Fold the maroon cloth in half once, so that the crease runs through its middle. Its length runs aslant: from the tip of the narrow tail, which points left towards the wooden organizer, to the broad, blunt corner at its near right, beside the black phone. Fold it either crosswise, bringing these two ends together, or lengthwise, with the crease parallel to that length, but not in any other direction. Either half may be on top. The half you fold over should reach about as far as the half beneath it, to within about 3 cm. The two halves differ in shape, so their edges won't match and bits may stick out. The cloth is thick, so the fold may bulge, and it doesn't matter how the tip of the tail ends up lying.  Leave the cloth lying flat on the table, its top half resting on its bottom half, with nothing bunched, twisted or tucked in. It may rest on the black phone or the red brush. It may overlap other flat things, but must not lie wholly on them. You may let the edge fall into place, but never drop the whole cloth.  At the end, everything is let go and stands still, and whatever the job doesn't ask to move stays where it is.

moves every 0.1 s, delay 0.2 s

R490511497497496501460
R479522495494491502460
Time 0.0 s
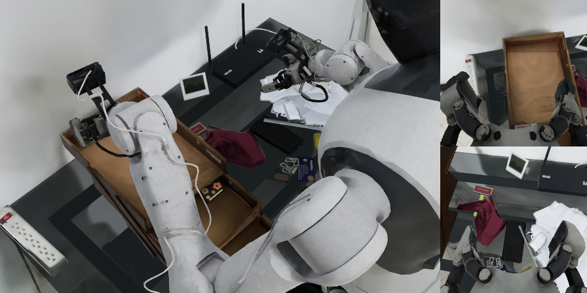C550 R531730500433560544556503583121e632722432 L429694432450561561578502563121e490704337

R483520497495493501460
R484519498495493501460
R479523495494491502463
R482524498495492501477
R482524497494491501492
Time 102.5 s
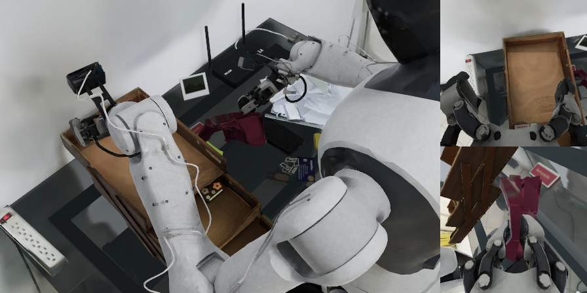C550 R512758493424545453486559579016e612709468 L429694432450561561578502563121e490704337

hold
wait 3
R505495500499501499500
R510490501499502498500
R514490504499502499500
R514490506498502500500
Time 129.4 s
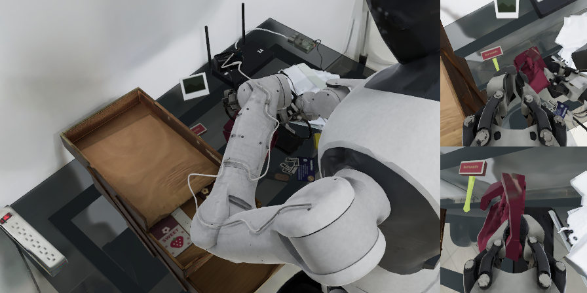C550 R527770495431565531561531573016e645710457 L504732482474572565593500536000e499702365

L508525502
L506525502
L505531505
L507538502
L505526500
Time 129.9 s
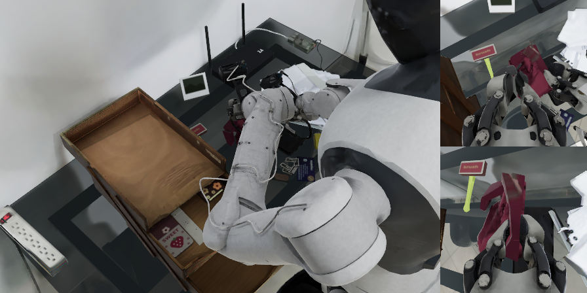C550 R527770495431565531561531573016e645710457 L508747485474571565593500537000e505705366

L503520501
L502519502
L502520501
L502516500
L502512500
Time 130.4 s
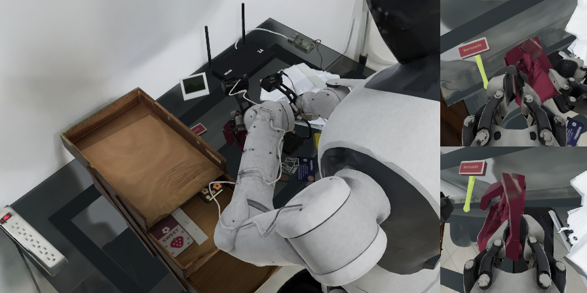C550 R527770495431565531561531573016e645710457 L509757486474572565593501536000e509707366

L501510500
L501509501
L501509501
L501509500
L501508500
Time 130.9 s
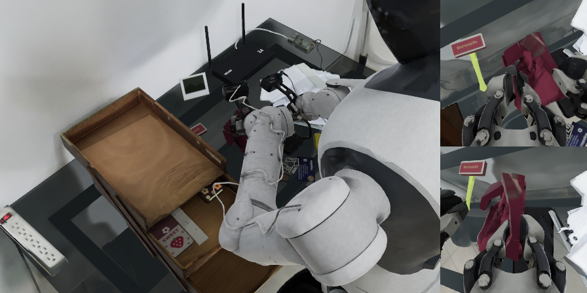C550 R527770495431565531561531573016e645710457 L509763486474572565593501537000e512708367

L501505500
L501503500
hold
hold
hold
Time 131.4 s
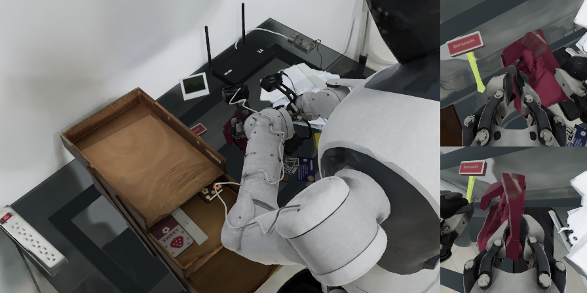C550 R527770495431565531561531573016e645710457 L509765487474572565593501537000e513708367

hold
R504500500499502501500 L503506500503501501500
R507499501499504501500 L505511501504501501500
R508501500500504500500 L506514498503500501500
R505501499 L504509499
R505501498499502499500 L503508500501500501500
R505500499500503499500 L501507501502500501500
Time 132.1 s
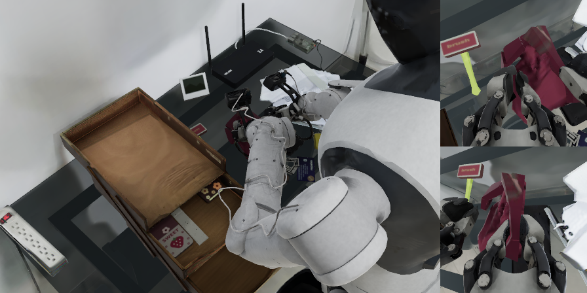C550 R529769496431564534564532570016e646710455 L511768487474568568593500536000e515709366

R505500499 L501508501
R505501498500502500500 L501508501501500501500
R505501499500503500500 L500507502502500501500
R503501499 L501505501
L500503499
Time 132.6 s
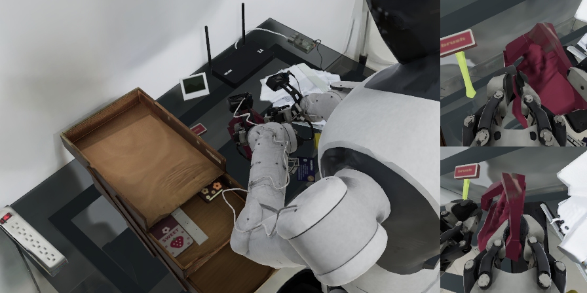C550 R531769496433565537567532567016e647710454 L512772488473565571593500536000e517710366

hold
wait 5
L498504507
L495508513
L491504514
L489499512
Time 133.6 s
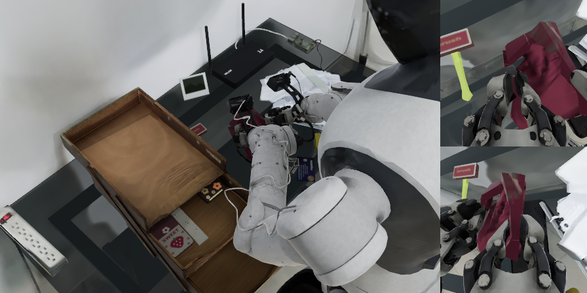C550 R532769495434565537568532566016e647710454 L512774489473565571593500536000e518709368

L487494512
L486492513
L484492513
L485494513
L489497508
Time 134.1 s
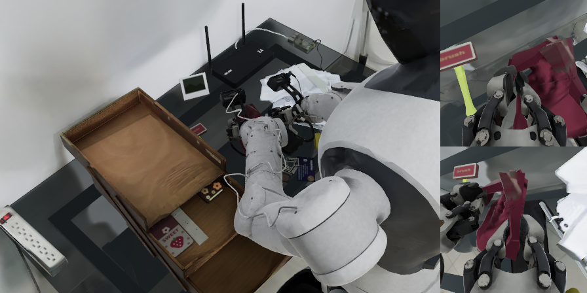C550 R532769495434565537568532566016e647710454 L506773496473565571593500536000e519705375

L491499507
L491500507
L491500507e496489511
L492500505e496490510
L493499503
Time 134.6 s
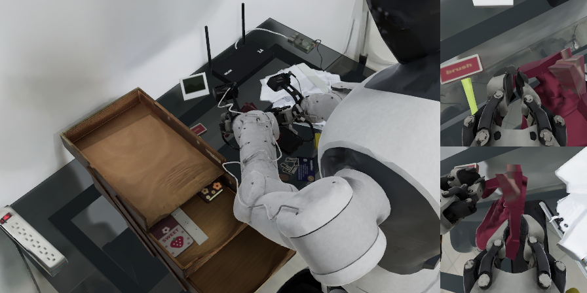C550 R532769495434565537568532566016e647710454 L502772500473565571593499536000e519701380

L495500503
L495501504
L493501505
L494501503
L496501501
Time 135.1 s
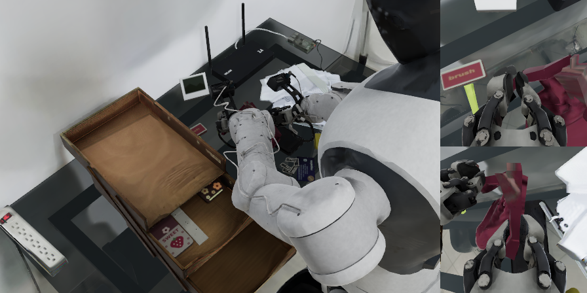C550 R532769495434565537568532566016e647710454 L499773502473565571593500536000e518698384

L498501500
L498501499
hold
hold
hold
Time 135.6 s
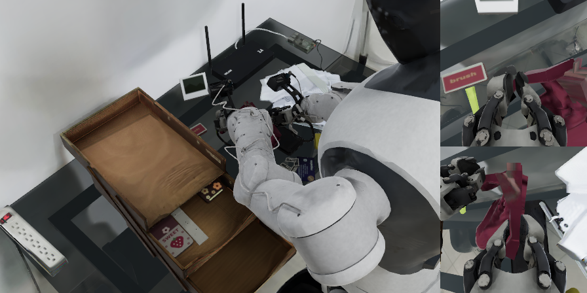C550 R532769495434565537568532566016e647710454 L498773503473565571593500536000e519696385

hold
L498498500
L497495502499500500500
L500488501
L504483500
L509487498
L510493497
L509496497
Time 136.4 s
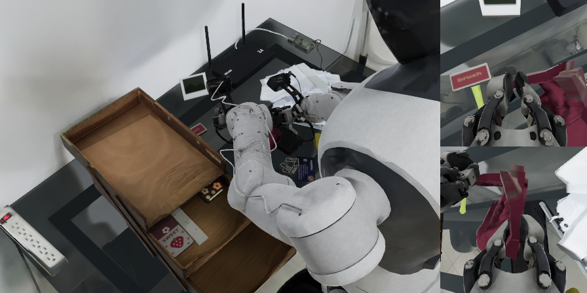C550 R532769495434565537568532566016e647710454 L498769502472566570593500536000e516698383

L508496497
L508497497
L507497497
L506497498e495500497
L504498499e495499499
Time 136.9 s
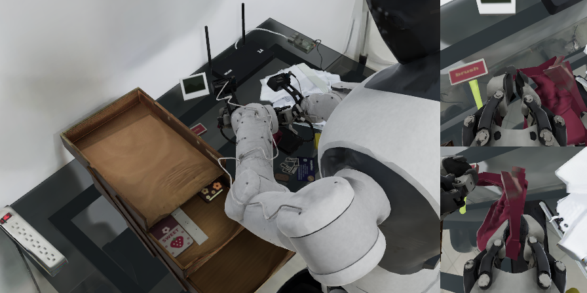C550 R532769495434565537568532566016e647710454 L501767500473566570593500536000e514701379

L501496502
L501496502
L501496502
L501497502
L501498502
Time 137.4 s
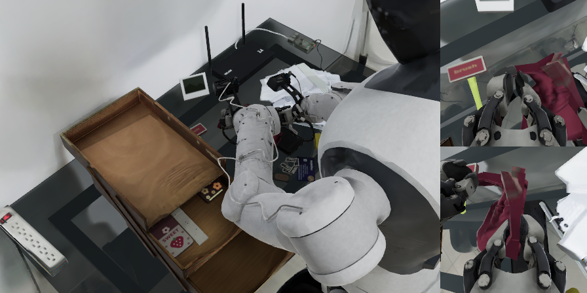C550 R532769495434565537568532566016e647710454 L502767499473566570593500536000e513701378

L501498502
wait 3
L507503495
L514507489
L515515490
L510520493
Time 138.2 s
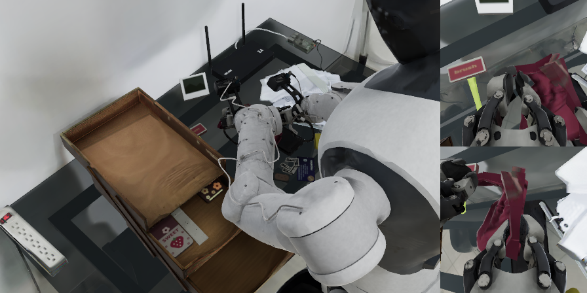C550 R532769495434565537568532566016e647710454 L505767498472565571593501536000e514701378

L504520497
L500518500
L493511506
L488504510
L490500508
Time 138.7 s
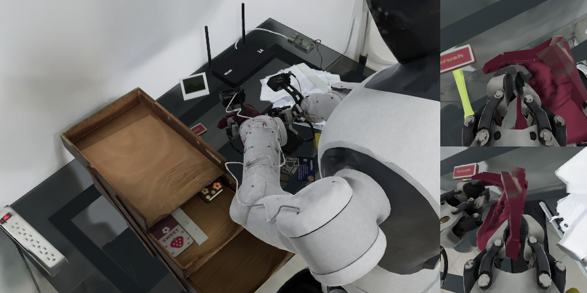C550 R532769495434565537568532566016e647710454 L506776497473565571593500536000e518702379

L492500506
L492500507
L491499507
L493499505
L494499504
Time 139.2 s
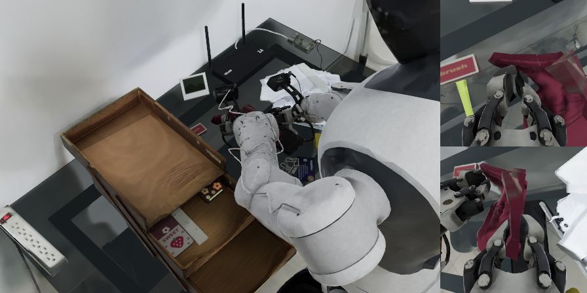C550 R532769495434565537568532566016e647710454 L502775501473565571593500536000e520697385

L495499505
L495499505
L494499505
L496499503
L498500501
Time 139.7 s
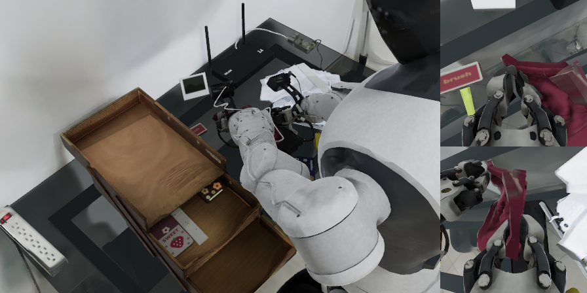C550 R532769495434565537568532566016e647710454 L499775503473565571593500536000e522692390

hold
hold
hold
hold
hold
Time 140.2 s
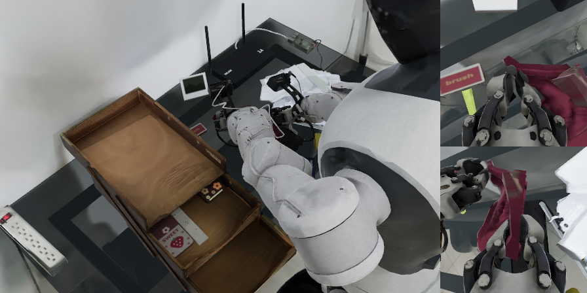C550 R532769495434565537568532566016e647710453 L498775504473565571593500536000e523690392

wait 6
R502500500500503500500 L500500500
R503500500500507500500
R502499498499509500500
R502499498498509499500
R501500499498508499500
R500501499498507499500
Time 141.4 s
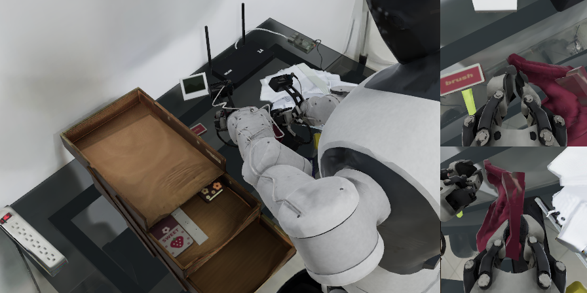C550 R533770495439566543575531558016e647711451 L498775504473565571593500536000e523690392

R499500500499504500500
R498498500
R499498500
hold
hold
